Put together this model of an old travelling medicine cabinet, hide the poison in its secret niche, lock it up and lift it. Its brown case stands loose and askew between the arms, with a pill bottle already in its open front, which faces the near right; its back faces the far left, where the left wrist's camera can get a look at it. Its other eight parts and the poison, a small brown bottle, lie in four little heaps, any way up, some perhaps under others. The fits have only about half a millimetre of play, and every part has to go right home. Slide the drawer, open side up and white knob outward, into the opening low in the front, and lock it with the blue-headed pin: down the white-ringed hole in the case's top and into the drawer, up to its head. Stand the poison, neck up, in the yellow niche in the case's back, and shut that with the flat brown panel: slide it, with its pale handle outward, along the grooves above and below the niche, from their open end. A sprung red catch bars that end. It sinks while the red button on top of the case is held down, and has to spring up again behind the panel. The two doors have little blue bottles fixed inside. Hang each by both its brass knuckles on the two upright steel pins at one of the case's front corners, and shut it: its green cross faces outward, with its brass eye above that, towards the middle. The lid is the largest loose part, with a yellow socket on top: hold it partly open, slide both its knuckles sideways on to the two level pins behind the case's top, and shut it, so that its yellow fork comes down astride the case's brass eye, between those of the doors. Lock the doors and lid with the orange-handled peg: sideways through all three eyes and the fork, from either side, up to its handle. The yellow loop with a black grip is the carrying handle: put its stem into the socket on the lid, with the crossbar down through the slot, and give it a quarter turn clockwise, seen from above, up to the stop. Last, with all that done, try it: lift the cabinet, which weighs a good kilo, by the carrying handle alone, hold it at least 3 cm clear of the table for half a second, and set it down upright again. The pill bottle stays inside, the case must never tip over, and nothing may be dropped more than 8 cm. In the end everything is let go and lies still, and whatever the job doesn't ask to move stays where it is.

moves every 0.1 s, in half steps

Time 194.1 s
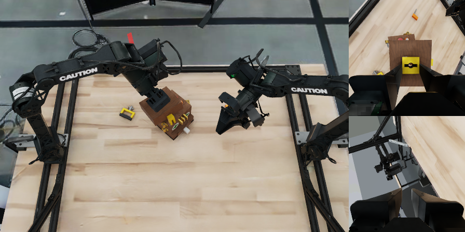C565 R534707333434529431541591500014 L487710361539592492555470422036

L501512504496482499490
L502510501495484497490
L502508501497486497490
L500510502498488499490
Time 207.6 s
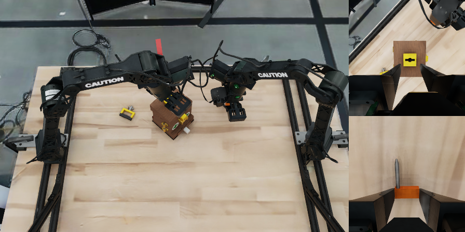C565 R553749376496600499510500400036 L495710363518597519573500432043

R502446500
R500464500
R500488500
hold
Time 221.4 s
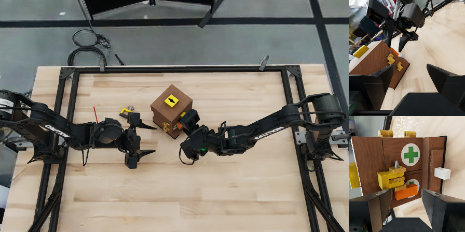C565 R507734351437550560535587465044 L484736338589543515491548413073

R512490483 L486504511516512515500
R512490481 L490500511513510511500
R516486480 L490500511515512513500
R520484479 L486502511516512515500
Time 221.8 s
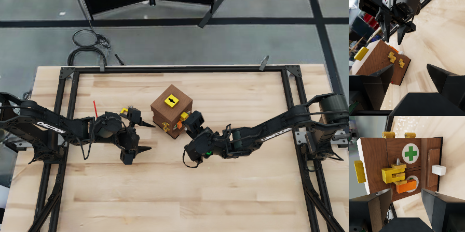C565 R510732348437549560535587465044 L481736340586550512479555419073

R514490482 L489504507511510512500
R506496490 L486504509515512513500
R501498494 L483504514521518518500
L479504517526520523500
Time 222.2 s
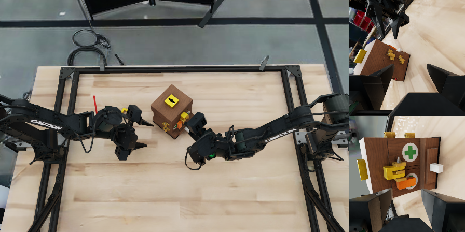C565 R512731347437549560535587465044 L478737342581558510465561429073

L480504519526520523500
L477504518524520523500
L478504520524520523500
L477504518524520523500
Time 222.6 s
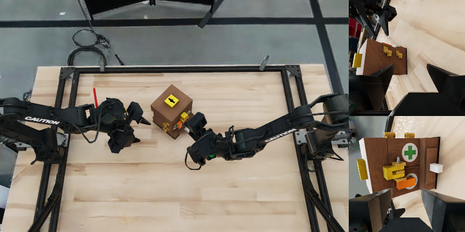C565 R512731347437550560535587465044 L474737346572568509446564445073

L477504518524520523500
L477504518526520523500
L478502520526520523500
L478504520524520523500
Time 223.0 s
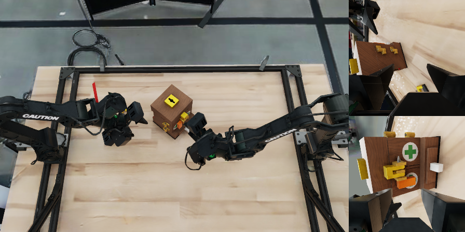C565 R512731346437550560535587465044 L469738349563577511429562465073

L478504520524520523500
L477504518524520523500
L478504520526520523500
L476504520526518523500
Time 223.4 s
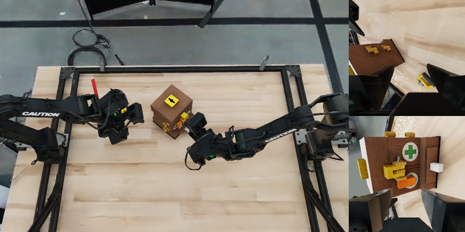C565 R512731346437549560535587465044 L465738353552584516417554487073

L476504520524520523500
L478504520524520523500
L478506520524520523500
L477504518524520523500
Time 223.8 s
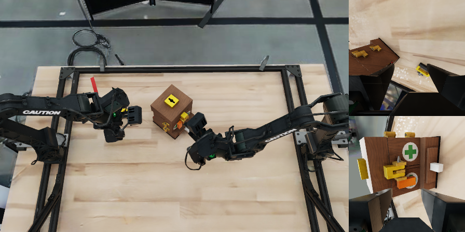C565 R512731346437550560535587465044 L460739357542588523409541507073

L476504520526520525500
L476504520526520523500
L475504518524520523500
L486502511514510515500
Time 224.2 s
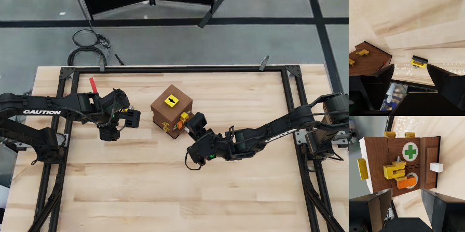C565 R512731346437550560535587465044 L456740360532589532407525526073

L488502511513510513500
L485502514518512514500
L484504512516512515500
L487504513513512513500
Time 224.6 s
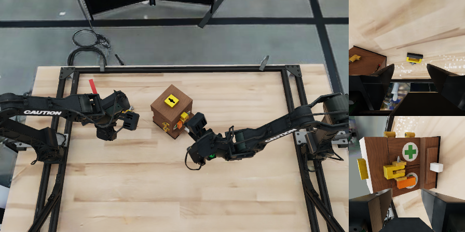C565 R512731346437550560535587465044 L453740363527588538407513535073

L489506513513510511500
L489508513513510513500
L490504511511508512500
L496506507506504507500
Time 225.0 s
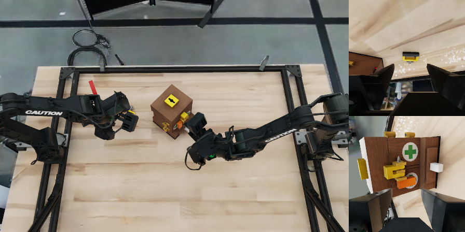C565 R512731346437550560535587465044 L452741365524587543409504542073

L499510506
L501512506
L501510506
L499510504500502502500
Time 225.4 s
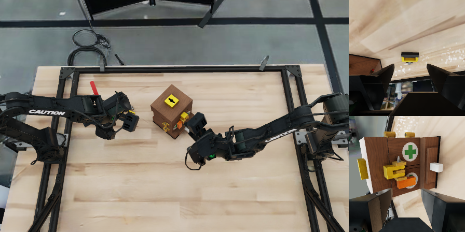C565 R512731346437550560535587465044 L452743366523587544409503542073

L501508504
L501508504
L501508504
L501510506502502501500
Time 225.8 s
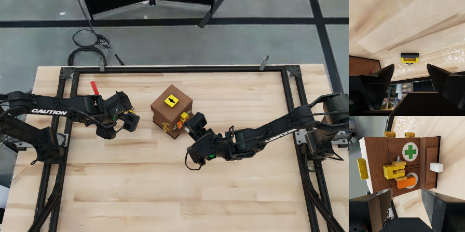C565 R512731346437550560535587465044 L452744367523587544410502543073

L499510504
L499508504
L499508504
L501510506
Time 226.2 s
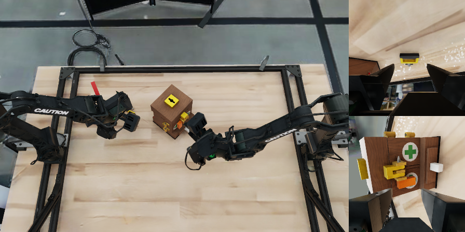C565 R512731346437550560535587465044 L452746368523587545410501544073

L501508504
L500504502
hold
hold
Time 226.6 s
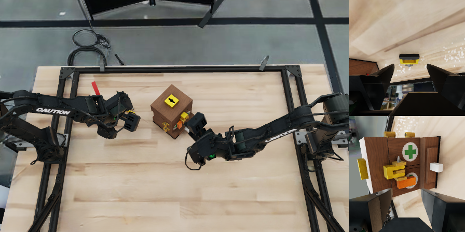C565 R512731346437550560535587465044 L452747368523587544410501544073

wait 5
L503510505
L507520511502496501500
L507520511
L507520511
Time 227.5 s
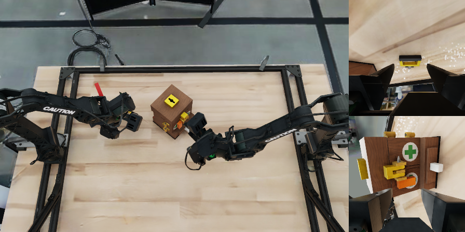C565 R512731346437550560535587465044 L454750370522586546409500543073

L507522513
L505520511
L506516509
L503510503
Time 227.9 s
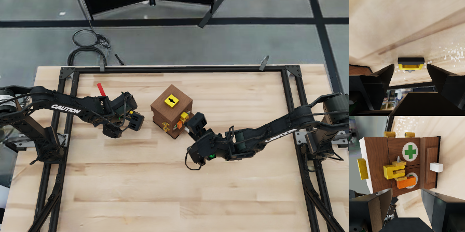C565 R512731346437550560535587465044 L455753372522586546409500542073

L500506502
L500502502500500500460
L498500500500500500460
L498500500500498500460
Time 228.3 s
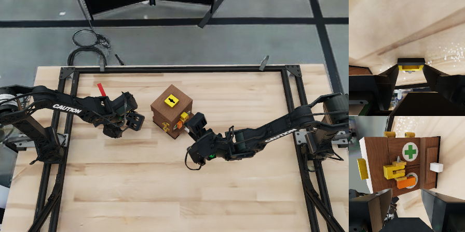C565 R512731346437550560535587465044 L455754372522586546409500542052

L498500500500500500460
L500498502500500500460
L500500500500500500460
L500494500
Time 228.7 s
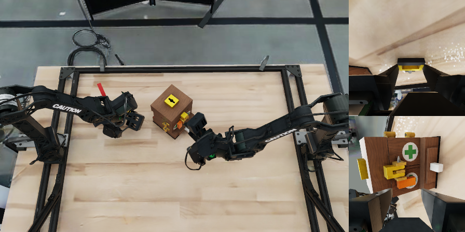C565 R512731346437550560535587465044 L455754372521586546409500542052

L500490500
L500474500
L498462500
L500450500
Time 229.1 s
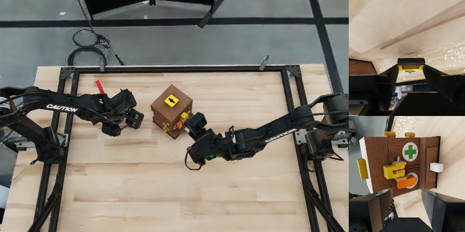C565 R512731346437550560535587465044 L455748372522586546409500542052

L498446499
L500466500
L500488500
hold
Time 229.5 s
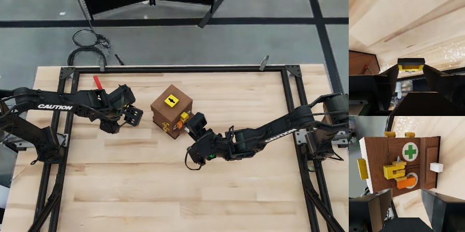C565 R512731346437550560535587465044 L455743372522586546409500542052

hold
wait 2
R512502499 L502494500499496496490
R522502497 L506490499496494493490
R530504497 L508488498494492493490
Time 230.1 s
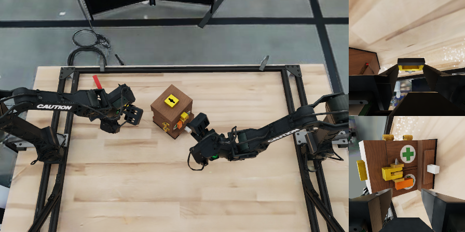C565 R514731346437550559536587465044 L455742372523586545408503540052

R530500495 L508488498494492493490
R530500497 L508488498494492491490
R518500498 L510482500493486487490
R506500499 L514474499490482482490
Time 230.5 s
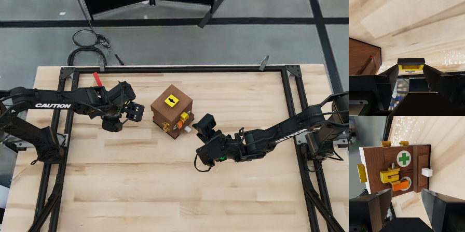C565 R519731345437550559535587465044 L457739372525587543406511532052

L514476497490482484490
L514476497490482484490
L516474496488482482490
L514478499488484484490
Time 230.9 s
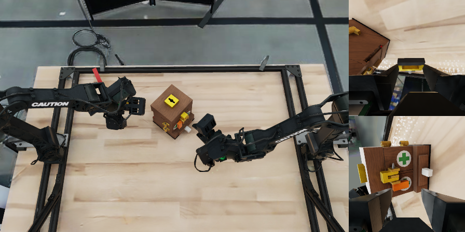C565 R519731345437550560535587465044 L460734371529587540405524518052

L514478497488484484490
L516476496487480480490
L516480496490482484490
L516478496490482482490
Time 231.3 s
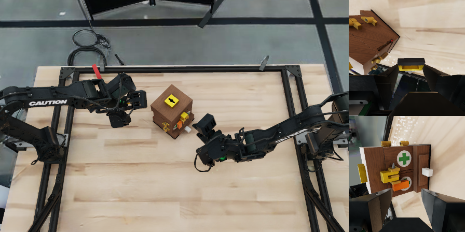C565 R519731345437550560535587465044 L463730371534586538406535504052

L516474498490482482490
L512480497490484484490
L514480497488482484490
L516478496487480480490
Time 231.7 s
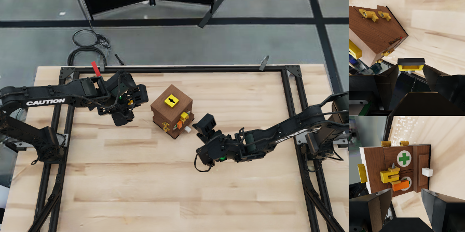C565 R519731345437550560535587465044 L465726370538585537411545489052

L514480499490484484490
L514482497488484484490
L518476498487480480490
L514482497490484484490
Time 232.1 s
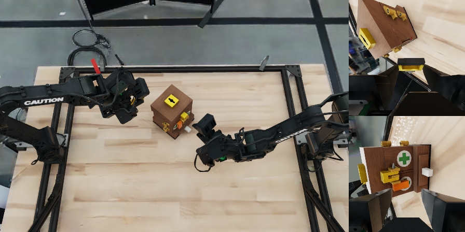C565 R519731345437550560535587465044 L468722370543583536420553473052

L514482499490482484490
L518478498487480480490
L512482499490484484490
L514482497490484484490
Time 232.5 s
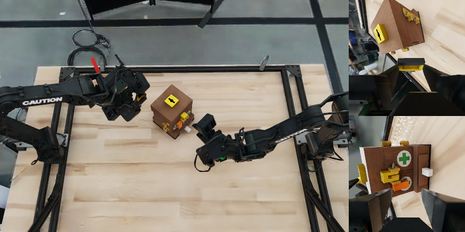C565 R519731345437550560535587465044 L471719370548580536430559461052

L518478496487480480490
L514484497490484484490
L514484499488482484490
L518480498487480480490
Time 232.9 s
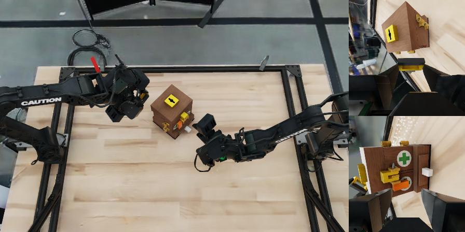C565 R519731345437550560535587465044 L474716369552577536442563448052

L520476497484474475490
L520478497484474475490
L520478497484474475490
L520478497484472475490
